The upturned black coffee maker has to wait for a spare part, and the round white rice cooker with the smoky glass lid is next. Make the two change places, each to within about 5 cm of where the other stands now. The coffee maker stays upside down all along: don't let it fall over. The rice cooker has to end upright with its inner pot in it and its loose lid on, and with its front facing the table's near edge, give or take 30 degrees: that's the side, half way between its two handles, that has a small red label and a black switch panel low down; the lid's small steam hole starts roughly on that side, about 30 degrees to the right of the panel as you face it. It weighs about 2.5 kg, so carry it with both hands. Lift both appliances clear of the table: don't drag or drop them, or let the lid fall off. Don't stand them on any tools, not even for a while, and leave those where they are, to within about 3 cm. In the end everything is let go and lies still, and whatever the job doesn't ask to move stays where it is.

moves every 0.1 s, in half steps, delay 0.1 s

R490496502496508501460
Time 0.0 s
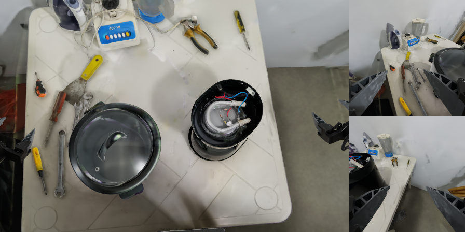C573 R600723327466557575591500541082e623645213 L401724313526558577594503466083e404681189

R479492505490514502460
R456480509483524503465
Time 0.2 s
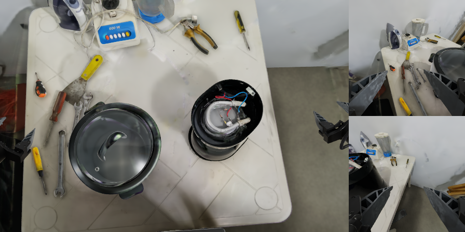C573 R599724327469559575593502537059e623645213 L401724313526558577594503466083e404681189

R444472511479534505484
R420464510475538506494
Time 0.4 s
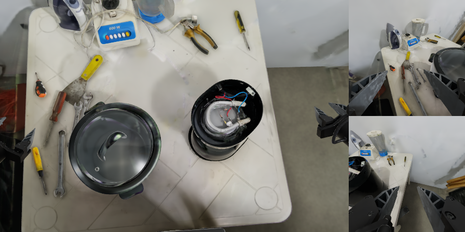C573 R596723328477565573597506525037e623646213 L401724313526558577594503466083e404681189

R412462508471544506500
R398460502471542506500
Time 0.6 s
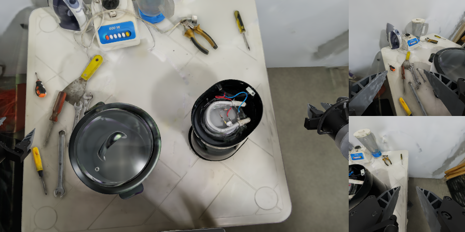C573 R590720328488572568599510507034e623647215 L401724313526558577594503466083e404681189

R396460494470544508500
R392464481469546507500
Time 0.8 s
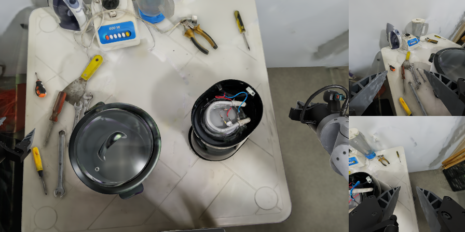C573 R582717327498579561599512488034e625649224 L401724313526558577594503466083e404681189

R389468472467544505500e488502666
R388482464469542505500
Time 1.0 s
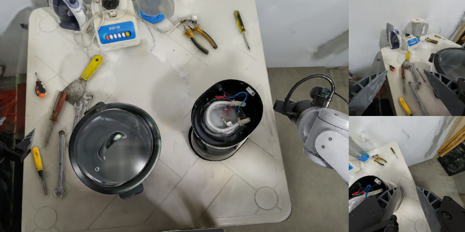C573 R573715324507587549593511466034e625650238 L401724313526558577594503466083e404681189

R394494463470542508500
R409508459471538506500
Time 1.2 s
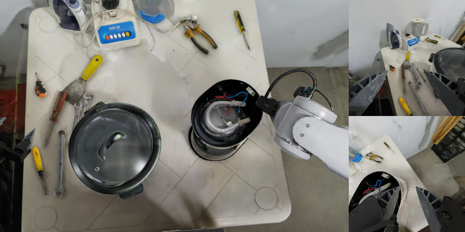C573 R563714319513592537585508449034e622650254 L401724313526558577594503466083e404681189

R421514461475532504500
R444514469481522503500
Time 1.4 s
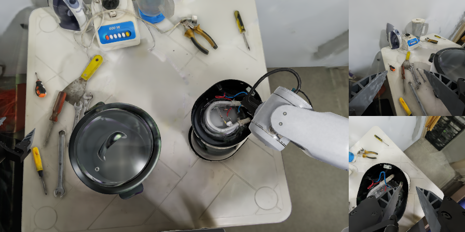C573 R557714316515595527579506439034e618649264 L401724313526558577594503466083e404681189

R464506486490516500500
R483504491496508499500
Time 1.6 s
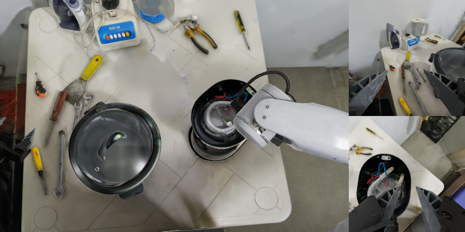C573 R550716312515597517571501430034e613645272 L401724313526558577594503466083e404681189

R494502499
hold
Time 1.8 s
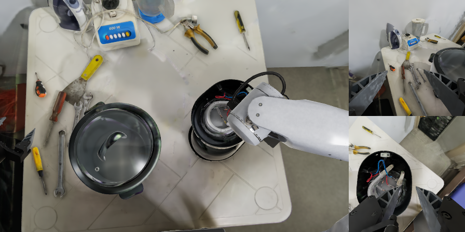C573 R549717311516597516570500429034e611645274 L401724313526558577594503466083e404681189

hold
hold
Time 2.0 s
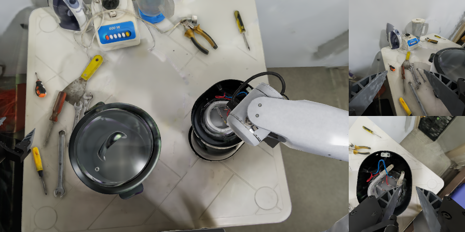C573 R548717311516597516570500429034e611645274 L401724313526558577594503466083e404681189

hold
R506512499500498500500
R512524498500496500500
R517540495498494500500
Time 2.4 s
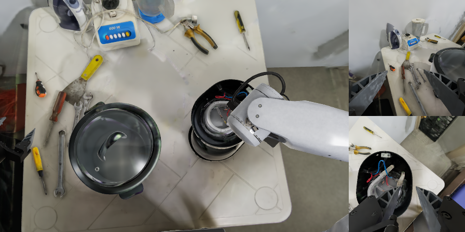C573 R549717312516597517571501429034e611645274 L401724313526558577594503466083e404681189

R519550493498494500500
R513548492
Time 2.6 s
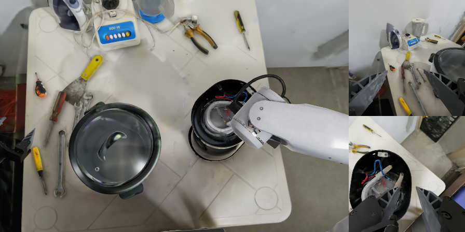C573 R550721312516597518572501431034e612646273 L401724313526558577594503466083e404681189

R505544493
R501532496e495496505
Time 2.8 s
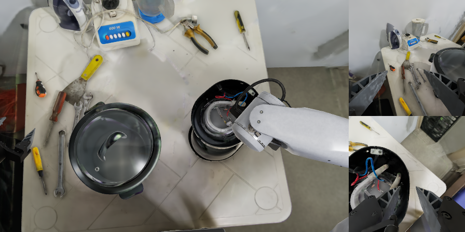C573 R552727311516597518573501432034e613648272 L401724313526558577594503466083e404681189

R501524496e495492505
R502510502
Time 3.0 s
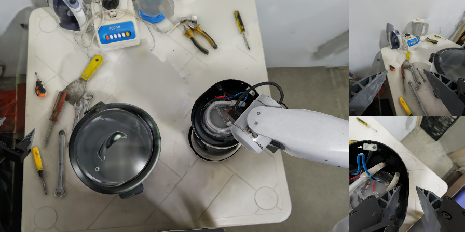C573 R552730310515597517573500432034e613648272 L401724313526558577594503466083e404681189

hold
hold
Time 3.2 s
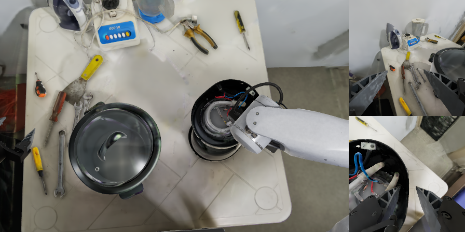C573 R552731310516597517573500432034e612647273 L401724313526558577594503466083e404681189

hold
R500500500500500500465
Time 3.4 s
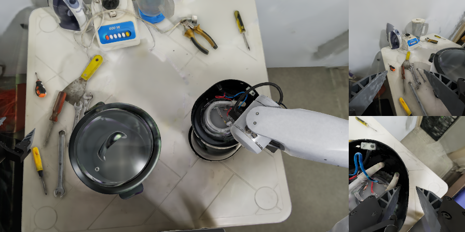C573 R552731311516597517573500432034e612647273 L401724313526558577594503466083e404681189

R500500500500500500465
R500500500500500500480
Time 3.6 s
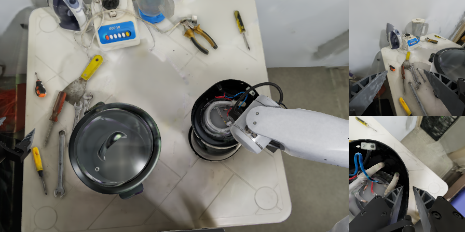C573 R552731311516597517573500432020e612647273 L401724313526558577594503466083e404681189

hold
hold
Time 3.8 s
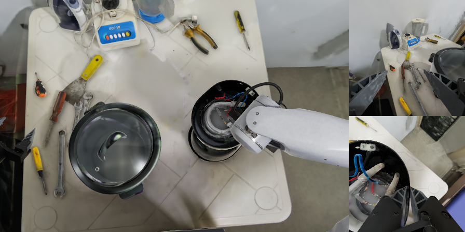C573 R552731311516597517573500432003e612647273 L401724313526558577594503466083e404681189

hold
R500492500
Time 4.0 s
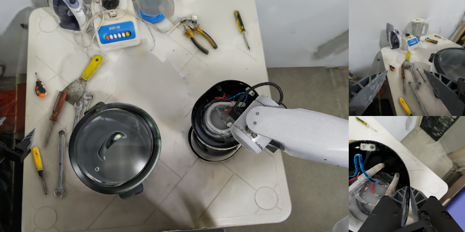C573 R552731311516597517573500432003e612647273 L401724313526558577594503466083e404681189

R500484500
R500466502
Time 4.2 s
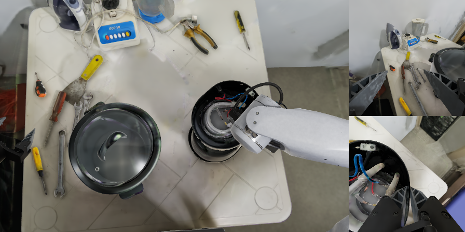C573 R552731310516597516573499432003e612647273 L401724313526558577594503466083e404681189

R497452508
R496454512
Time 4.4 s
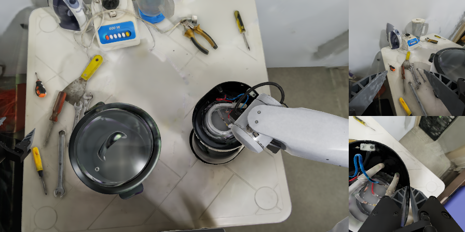C573 R552728309516598515573498432003e613646272 L401724313526558577594503466083e404681189

R496462510
R499478508
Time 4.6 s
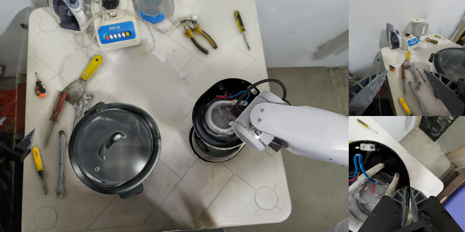C573 R552724310516598515573498432003e613645272 L401724313526558577594503466083e404681189

R497488508
R497492506
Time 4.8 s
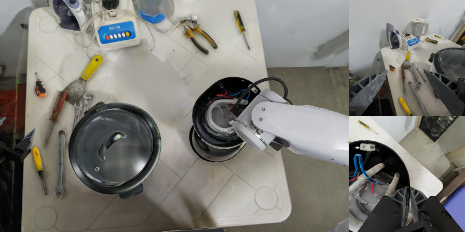C573 R552723310516597515573499432003e613645271 L401724313526558577594503466083e404681189

R497492506
R497492506
R499494506
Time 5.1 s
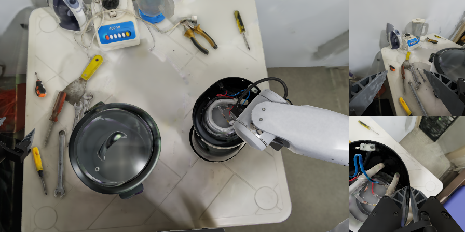C573 R552723310516597515573499432003e613645271 L401724313526558577594503466083e404681189

R499496506
R499498504
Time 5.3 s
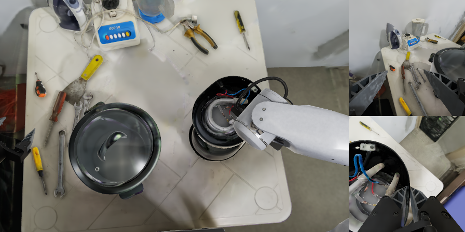C573 R552722310516597516573499432003e613645271 L401724313526558577594503466083e404681189

R499498504
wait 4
R494498513500498500497
R488498526
R476496549500496502497
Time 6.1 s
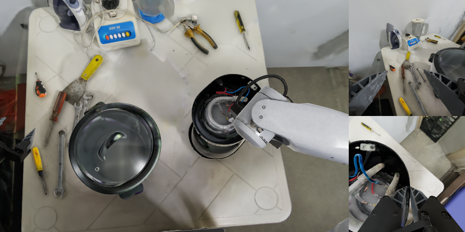C573 R551722312516597517574500432003e613644272 L401724313526558577594503466083e404681189

R470498564500492502497
R456498584500490500497
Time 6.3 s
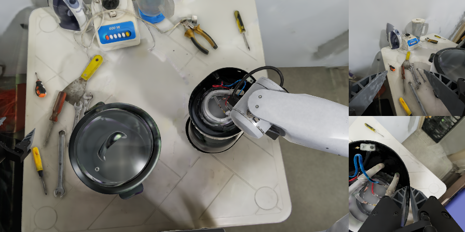C573 R549721318515597517575500434003e610644276 L401724313526558577594503466083e404681189

R449498595498490500497
R436498599500490500497
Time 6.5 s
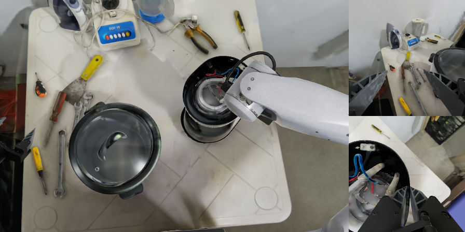C573 R545721327514597517577500437003e605643281 L401724313526558577594503466083e404681189

R432500597500490500497
R423504589498488502497
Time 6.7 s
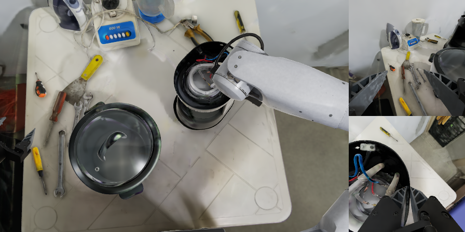C573 R541720335514597518579501438003e600643286 L401724313526558577594503466083e404681189

R419504589498488502497
R416506584500488500497
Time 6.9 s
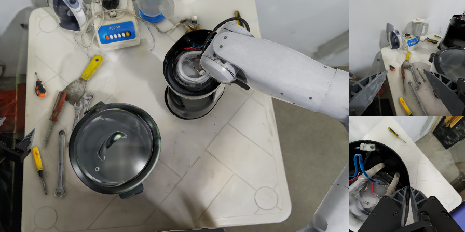C573 R532720347512598518582501443003e589643293 L401724313526558577594503466083e404681189

R414510582500490500497e400534543
R423518567500490502497e408544532
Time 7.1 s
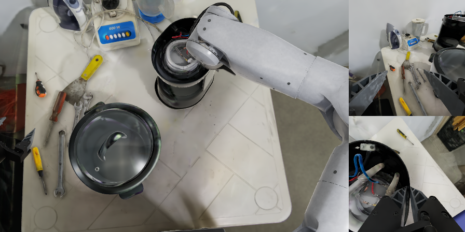C573 R524720356512597520584501446003e580645298 L401724313526558577594503466083e404681189

R431528554498492502497
R450534535496494499497
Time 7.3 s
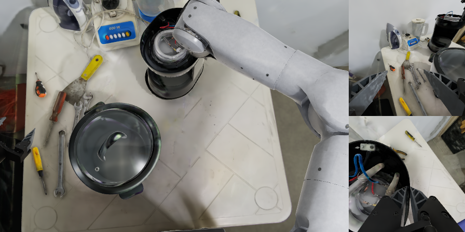C573 R517722363510597520586502449003e572649301 L401724313526558577594503466083e404681189

R461532526
R480534509e473534502
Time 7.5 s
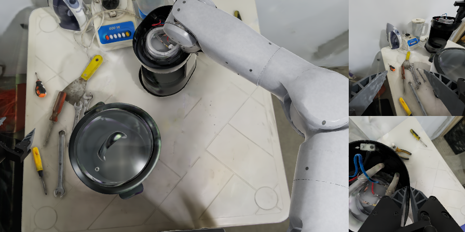C573 R513724367510598520587501451003e565651302 L401724313526558577594503466083e404681189

R494534499e490536498
R497530491
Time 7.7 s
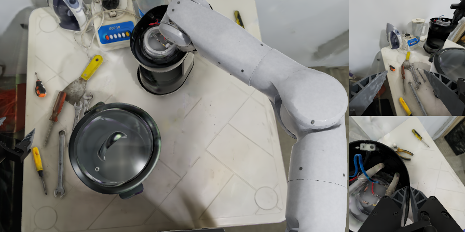C573 R511726369510597521587501451003e562653303 L401724313526558577594503466083e404681189

R497522493
R496512497
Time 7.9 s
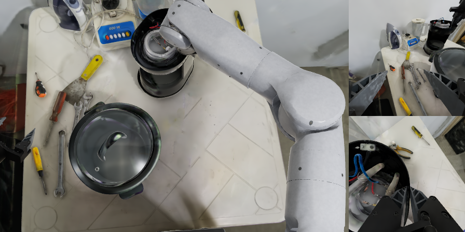C573 R511730368510598519587501451003e562656303 L401724313526558577594503466083e404681189

R498508498
R500506498
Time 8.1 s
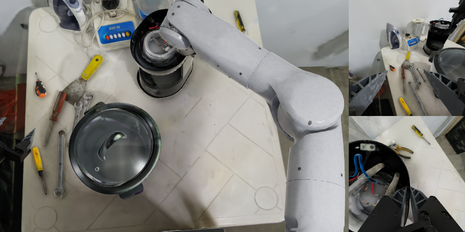C573 R511730368510598519587501451003e562656303 L401724313526558577594503466083e404681189

R500504498
R498504498
R498504498
R500504498
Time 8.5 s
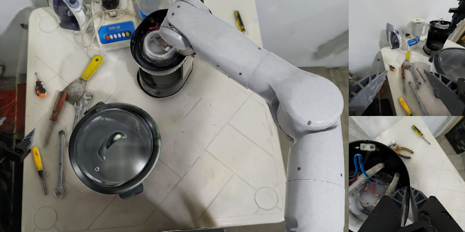C573 R511731368510598519587501450003e562656303 L401724313526558577594503466083e404681189

hold
hold
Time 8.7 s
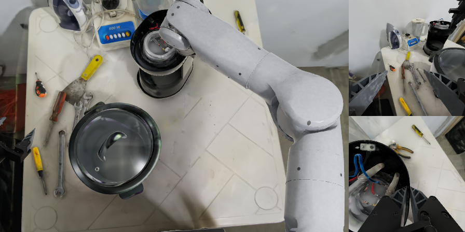C573 R511731368510598519587501451003e562657303 L401724313526558577594503466083e404681189

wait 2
R500500500500498500531 L506498503499508504500
R500498500500500500531 L511498506499516508500
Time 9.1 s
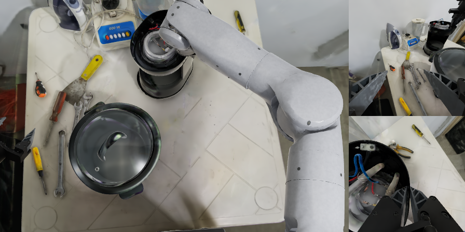C573 R511731368510598519587501451007e562657303 L401723313527558577594504465083e403681189

R502490498500500500522 L520496513498528516500
R503482496500500500505 L530496517497538520500
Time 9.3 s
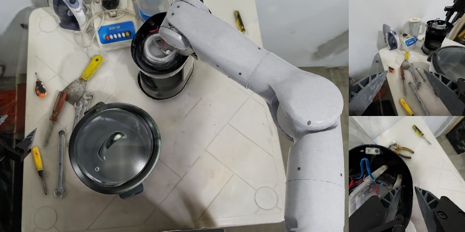C573 R511730368510598520587501451030e562656303 L403723314530560574590507458083e401679191

R501464496 L537492522496548526500
R501450496498498500500 L539492524496554528500
